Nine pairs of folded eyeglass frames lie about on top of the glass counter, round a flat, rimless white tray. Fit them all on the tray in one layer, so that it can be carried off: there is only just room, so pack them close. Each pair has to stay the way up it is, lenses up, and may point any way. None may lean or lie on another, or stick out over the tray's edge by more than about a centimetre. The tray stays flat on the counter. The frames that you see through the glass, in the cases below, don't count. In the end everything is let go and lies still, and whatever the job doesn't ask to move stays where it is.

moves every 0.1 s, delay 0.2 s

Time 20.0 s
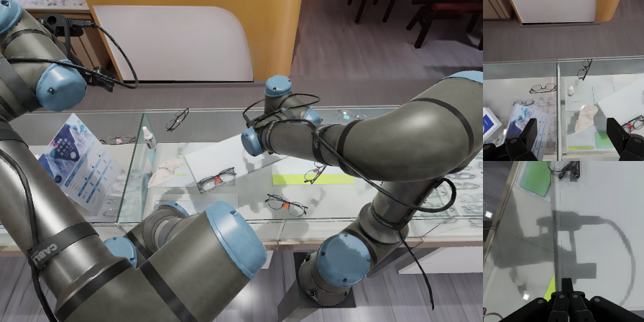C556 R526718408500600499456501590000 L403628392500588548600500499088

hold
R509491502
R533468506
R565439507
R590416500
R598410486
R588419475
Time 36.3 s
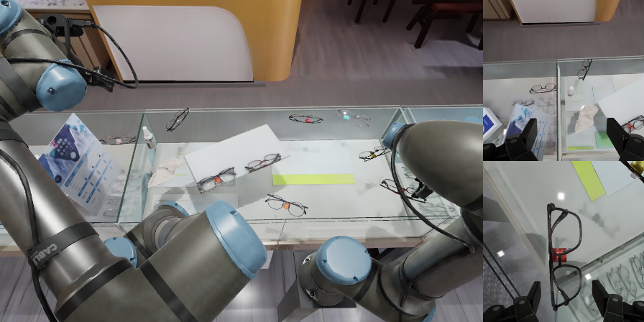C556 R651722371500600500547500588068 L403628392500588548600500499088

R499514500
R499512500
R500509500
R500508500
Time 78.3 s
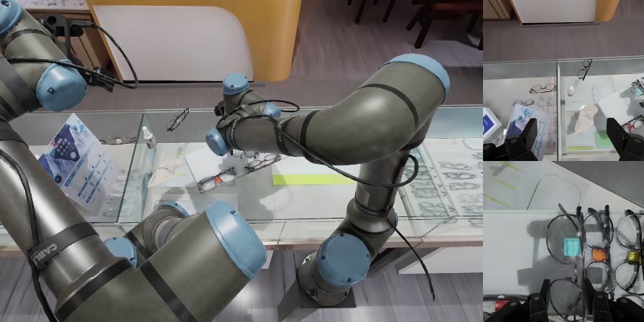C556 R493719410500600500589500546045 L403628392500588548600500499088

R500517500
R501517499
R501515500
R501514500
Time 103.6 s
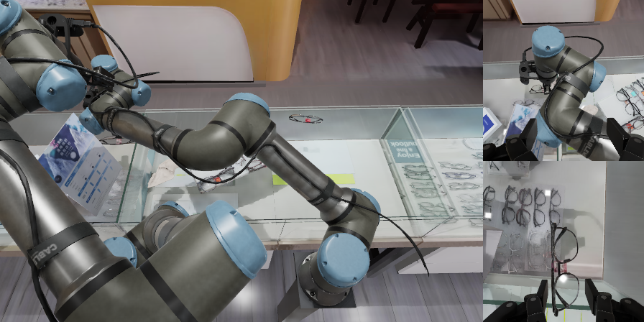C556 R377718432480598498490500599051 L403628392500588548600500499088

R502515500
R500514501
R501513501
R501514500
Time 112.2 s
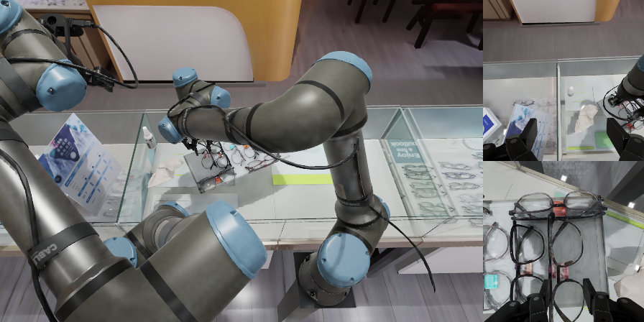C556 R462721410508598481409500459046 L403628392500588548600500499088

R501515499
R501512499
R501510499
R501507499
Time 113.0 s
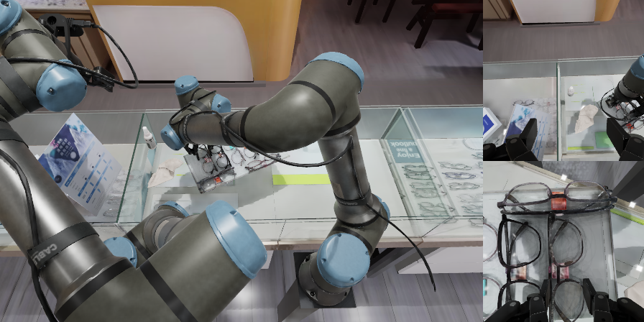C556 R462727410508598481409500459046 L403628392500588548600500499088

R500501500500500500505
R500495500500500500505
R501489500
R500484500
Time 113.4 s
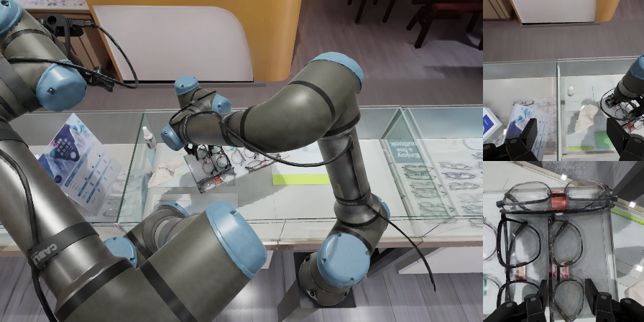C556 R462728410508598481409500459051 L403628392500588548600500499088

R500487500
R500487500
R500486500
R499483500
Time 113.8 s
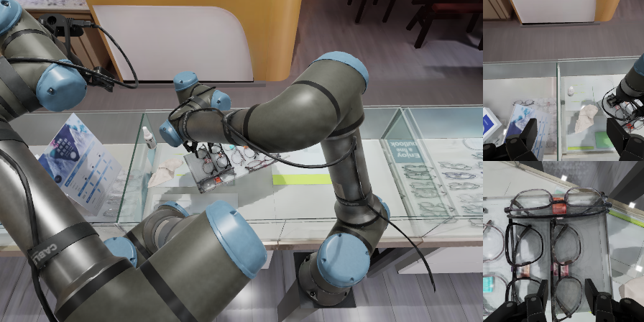C556 R462723410508598481409500459051 L403628392500588548600500499088

R499483500
R500487500
R500493501
hold
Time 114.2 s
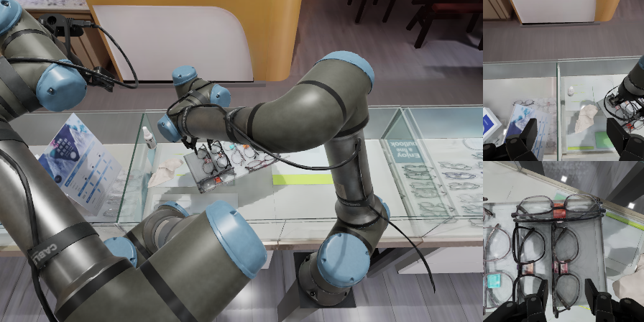C556 R462718410508598481409500459051 L403628392500588548600500499088

hold
hold
hold
R503501502500501500500
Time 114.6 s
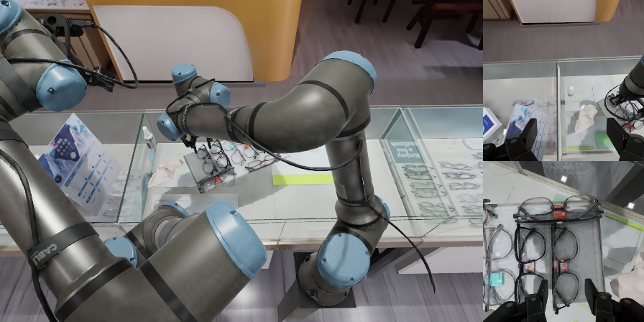C556 R462716410508598481409500459051 L403628392500588548600500499088

R509501509500506499500
R518501518501513499500
R529502528502520498500
R540502536504526498500
R551502542504532497500
R560502546504537497500
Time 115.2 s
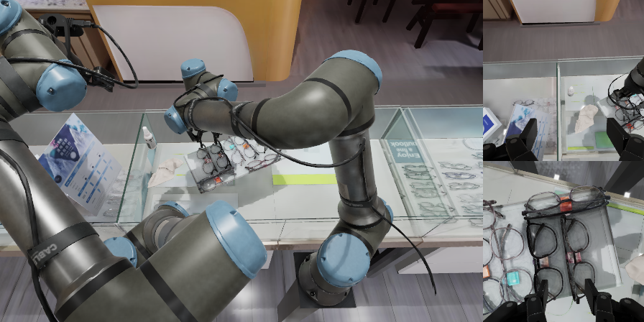C556 R469716417506598482403501475051 L403628392500588548600500499088

R568502548504540497500
R575503549505543497500
R582502547505545497500
R588502544505547497500
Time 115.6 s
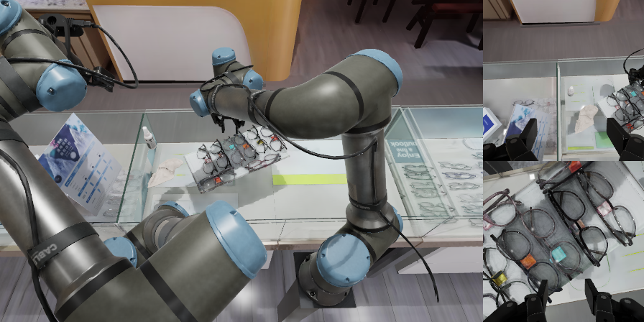C556 R490717434502599485402505521051 L403628392500588548600500499088

R592502538504547497500
R593502533504546497500
R593502527504545497500
R590502521504543497500
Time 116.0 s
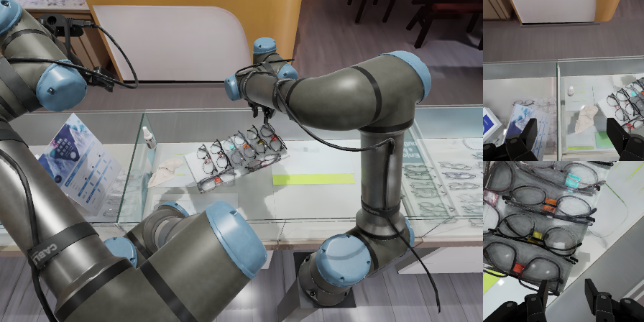C556 R522717451498600491431505572051 L403628392500588548600500499088

R585502515503540497500
R577502510503536498500
R567501507502531498500
R556501504502526499500
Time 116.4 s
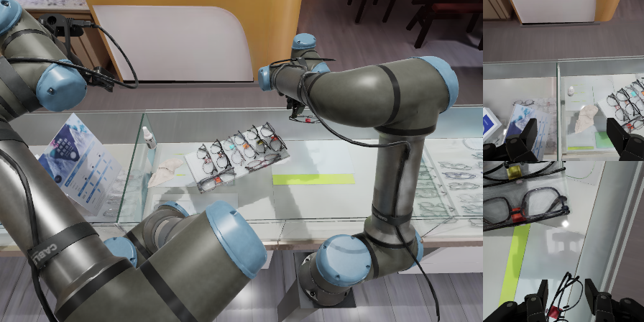C556 R553718459499600497477503597051 L403628392500588548600500499088

R542501501501519499500
R526501500501512500500
R511501499501505500500
R503502499
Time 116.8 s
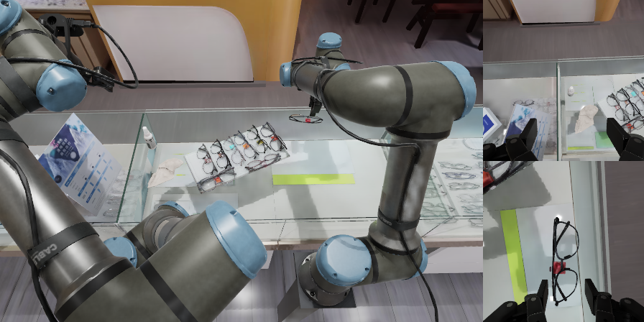C556 R573718461500600500508500600051 L403628392500588548600500499088

hold
hold
hold
R499506500500500500515
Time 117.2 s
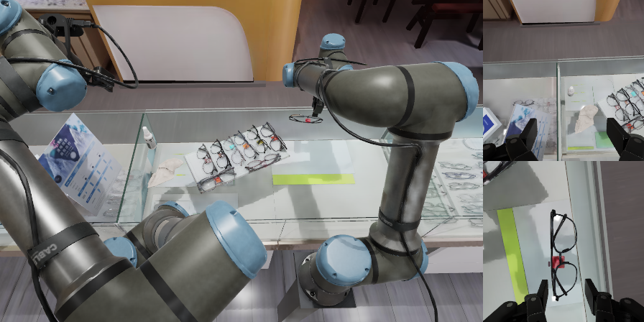C556 R574718461499600500511500599051 L403628392500588548600500499088

R499511500500500500515
R500511500500500500514
R500512499
R500514499
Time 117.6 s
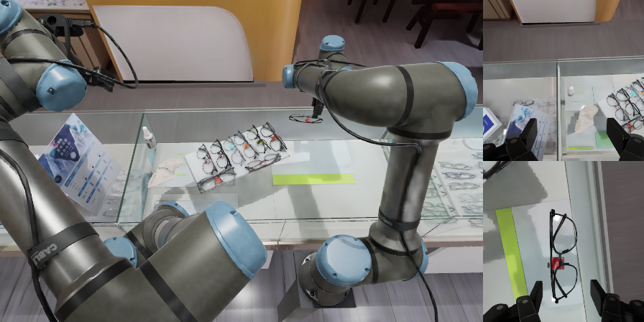C556 R574720461499600501511499599065 L403628392500588548600500499088

R500518499
R500517499
R500515500
R500514500
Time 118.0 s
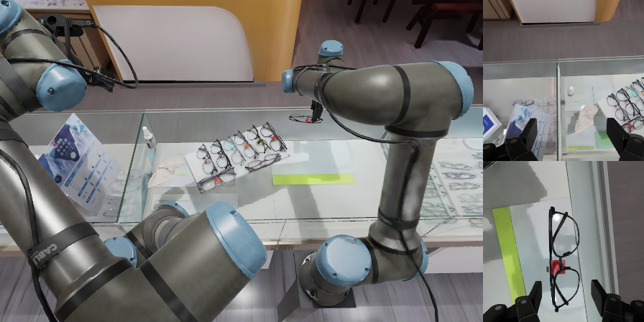C556 R574725461499600501511499599066 L403628392500588548600500499088

R500511500
R500509499
R500506499
R500505499
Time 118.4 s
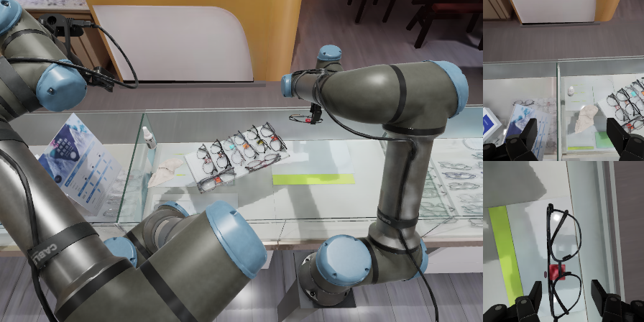C556 R574729461499600501511499599066 L403628392500588548600500499088

R500504499499500500460
R500503500499500500460
R500502500499500500460
R500501500500500500460
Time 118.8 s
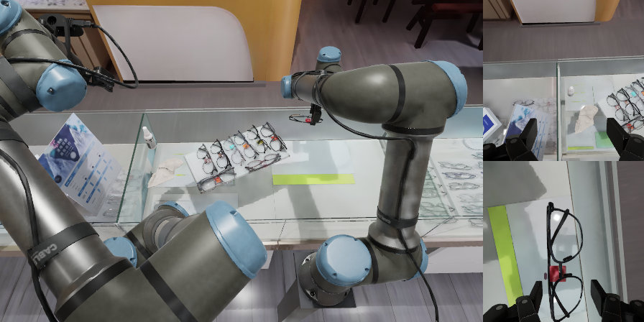C556 R574730461499600500511500599056 L403628392500588548600500499088

R500501500500500500460
R500501500500500500460
R500501500500500500460
hold
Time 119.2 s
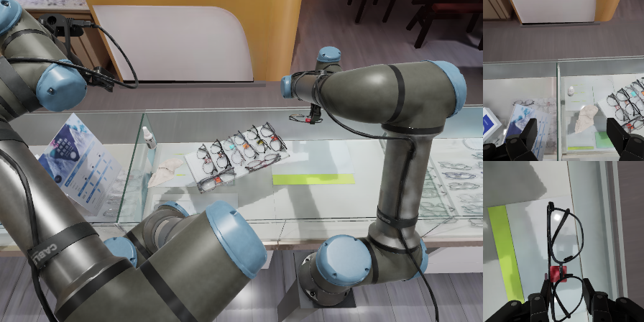C556 R574730461499600500511500599044 L403628392500588548600500499088

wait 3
R500500499
hold
R500494499
R500488499
R500486500
R499484502
R499484501
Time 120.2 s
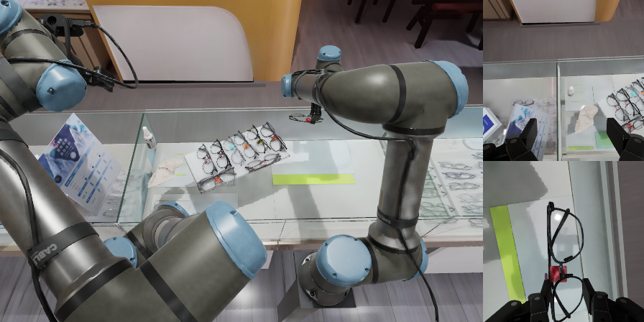C556 R574728461500600500511500599044 L403628392500588548600500499088

R500481501
R500481501
R500481502
R500484501
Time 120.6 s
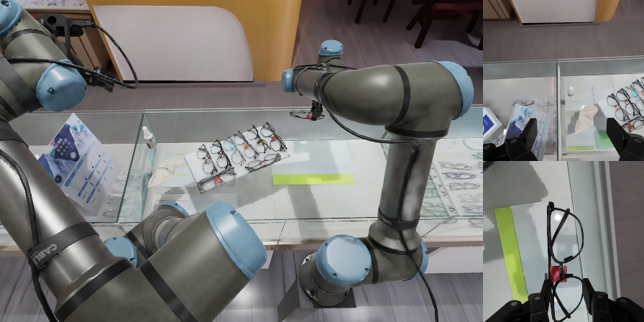C556 R574723461500600500511500599044 L403628392500588548600500499088

R500490501
R500495501
R500497501
R500497501
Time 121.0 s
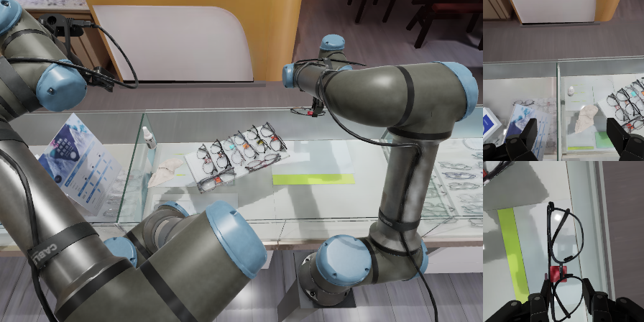C556 R574719461500600500511500599044 L403628392500588548600500499088

hold
hold
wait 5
R495500500500498500490
R482500501500492500490
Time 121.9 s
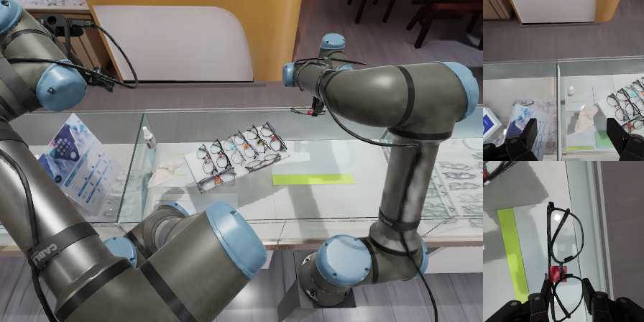C556 R574718461499600500511500599044 L403628392500588548600500499088

R461500501500484500490
R440501500500475500490
R422501497500468500490
R408501492500461500490
R397501485500456500490
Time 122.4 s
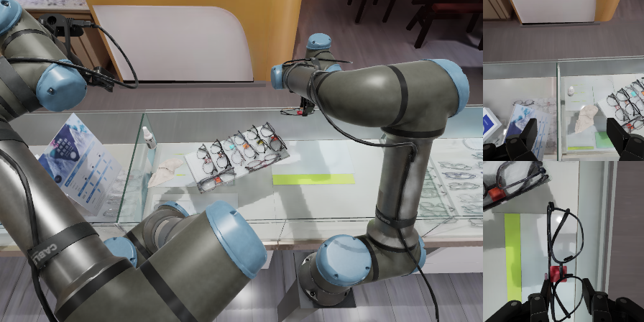C556 R559718461499600500489500599044 L403628392500588548600500499088

R390500478500452500490
R385500469500449500490
R384500460500448500490
R387501452500447500490
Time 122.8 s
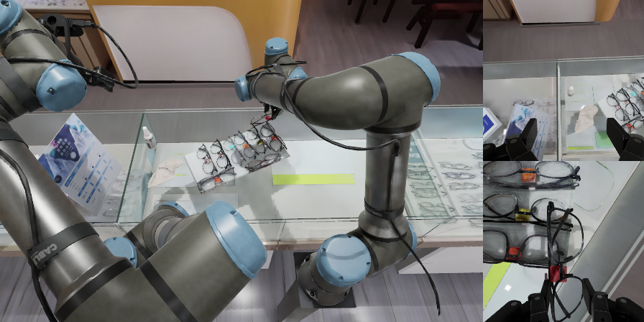C556 R522718454499600500438500578044 L403628392500588548600500499088

R392501446500448500490
R400501441500450500490
R410501438500453500490
R423501439500457500490
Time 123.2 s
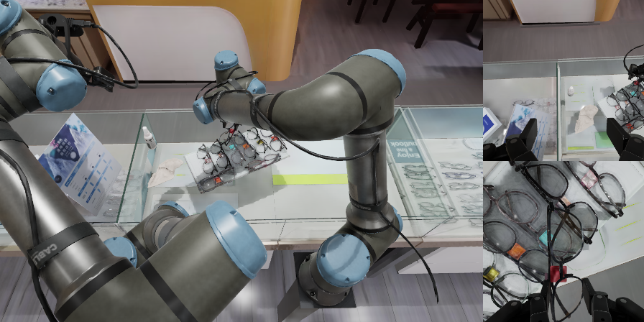C556 R482718436499600499403500523044 L403628392500588548600500499088

R435501444500462500490
R449500451500469500490
R463500462500477500490
R478501476500486500490
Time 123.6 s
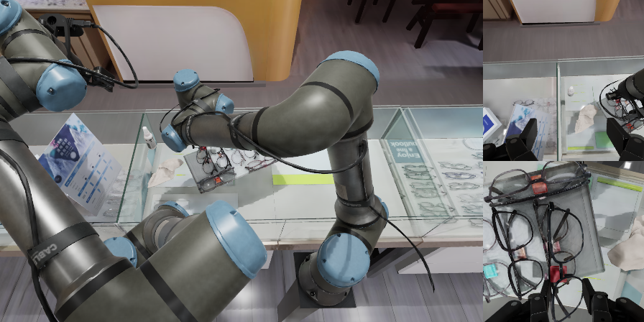C556 R456718414500600499404500471044 L403628392500588548600500499088

R490501489500494500490
R498501497
hold
hold
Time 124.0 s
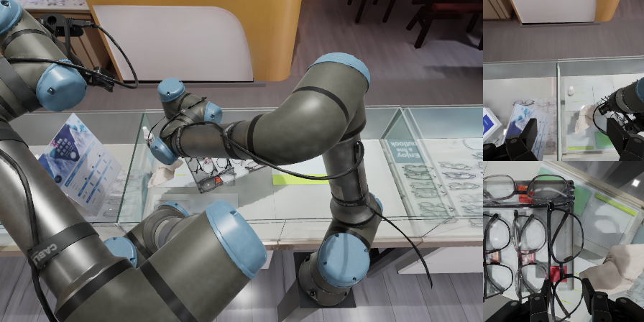C556 R448718406500600499410499456044 L403628392500588548600500499088

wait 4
R500505499
R500509499
R500515499
R500517499
R500518499
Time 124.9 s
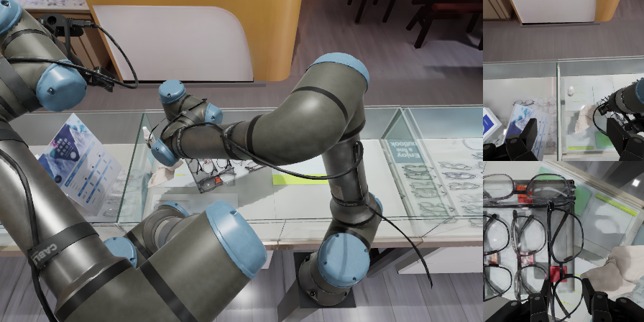C556 R448719406500600499410499456044 L403628392500588548600500499088

R499517500
R499516500
R500514499
R501511499
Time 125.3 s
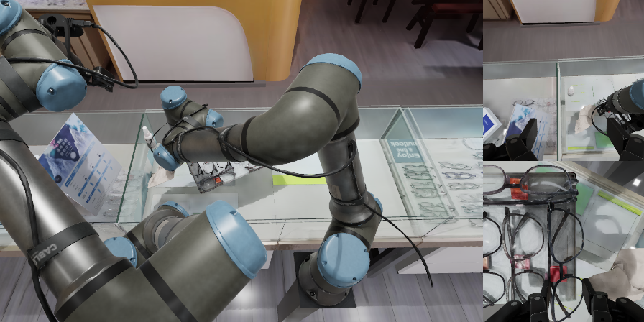C556 R448725406500600499410499456044 L403628392500588548600500499088

R500509499
R500506500
R500505499
R500503499
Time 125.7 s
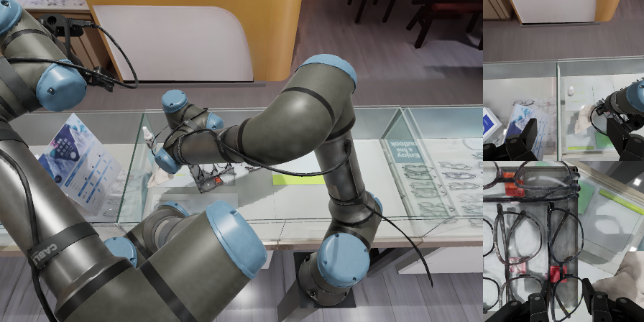C556 R448728406500600499410499456044 L403628392500588548600500499088

R500503499
R500502500500500500514
R500502500500500500505
R500495500500500500505
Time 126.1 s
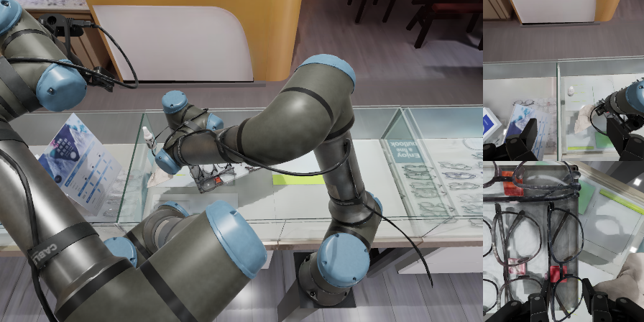C556 R448729406500600499410499456044 L403628392500588548600500499088

R500489499
R500483500
R499486500
R499486501
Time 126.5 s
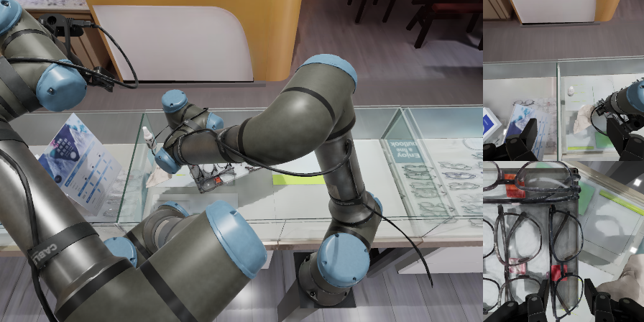C556 R449727405500600499410500456049 L403628392500588548600500499088

R499485500
R499481501
R499482500
R499486500
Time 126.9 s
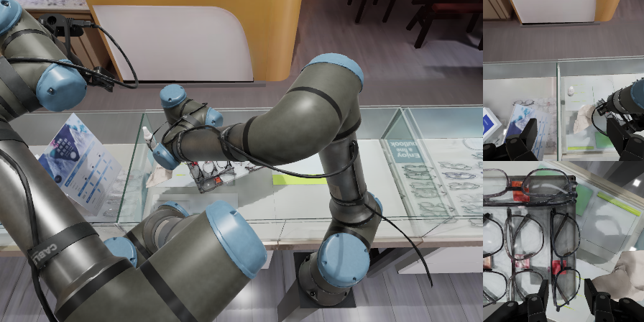C556 R448722405500600499410500456049 L403628392500588548600500499088

R499486500
R499484500
R499481501
R499482500
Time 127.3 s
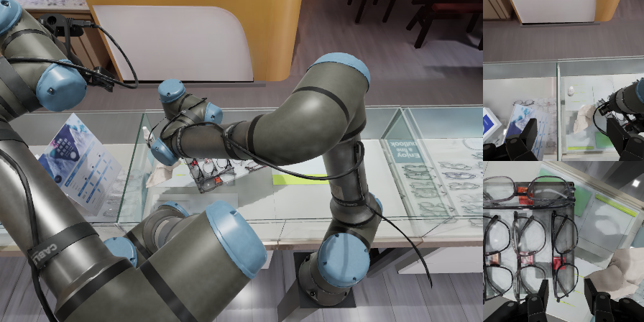C556 R448717405500600499410500456049 L403628392500588548600500499088

R499482501
R500482500
R499481500
R500485500
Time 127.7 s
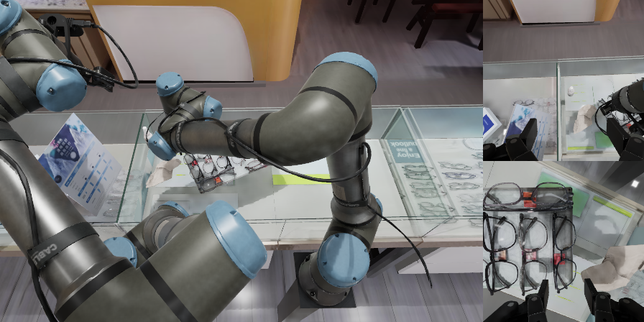C556 R448711405500600499410500456049 L403628392500588548600500499088

R499485501500500500539
R500484500500500500539
R499481501500500500537
R500482500500500500525
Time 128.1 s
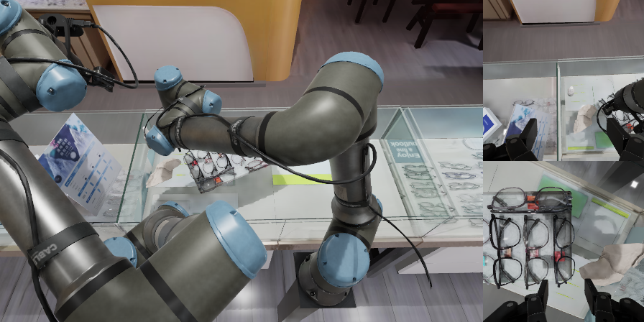C556 R448706405500600499410500456057 L403628392500588548600500499088

R499482501500500500512
R500482500
R499481501
R500485500
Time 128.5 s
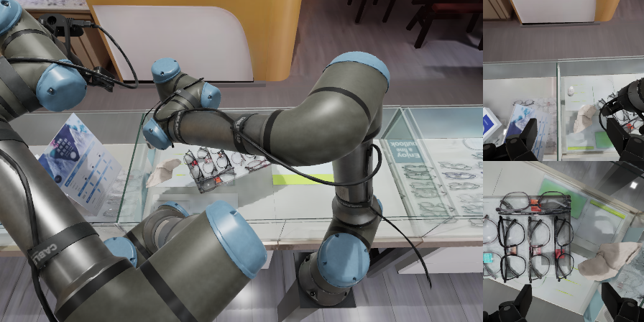C556 R448700405500600499410500456087 L403628392500588548600500499088

R499491500
R500496500
R499498501
hold
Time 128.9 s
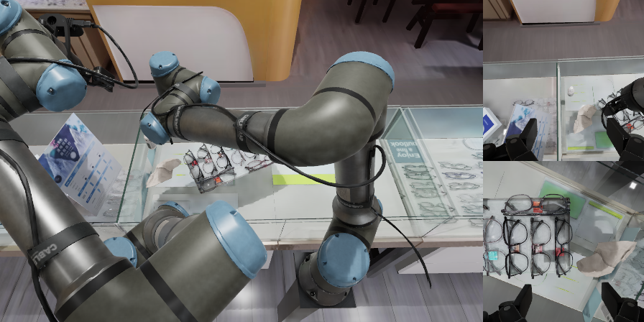C556 R448696405500600499410500456087 L403628392500588548600500499088

hold
hold
hold
hold
